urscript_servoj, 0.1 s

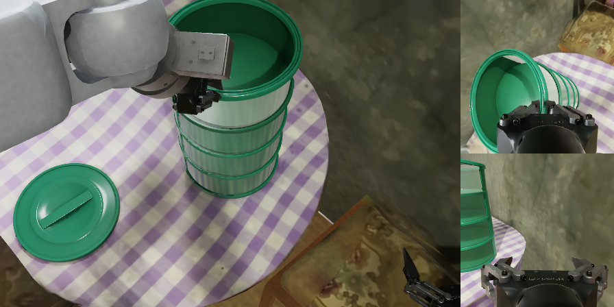R joints -105 73 31 127 14 -14 -2, 418 -212 206, 94 17 -29, 16 -99 -3, 102. L joints 111 45 -71 -102 -51 26 38, 562 153 393, 43 -27 -86, -89 6 -46, 11. Camera 155 104 963, 47 4 -88, 8 -100 0
servoj([-1.8349, 1.2688, 0.5426, 2.2114, 0.2454, -0.2509, -0.0318]) # right
rq_move(0) # right
servoj([1.9318, 0.7838, -1.2342, -1.7850, -0.8934, 0.4532, 0.6632]) # left
rq_move(226) # left

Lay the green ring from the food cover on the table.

servoj([1.9221, 0.8141, -1.2453, -1.7023, -0.9189, 0.4281, 0.7547]) # left
rq_move(255) # left
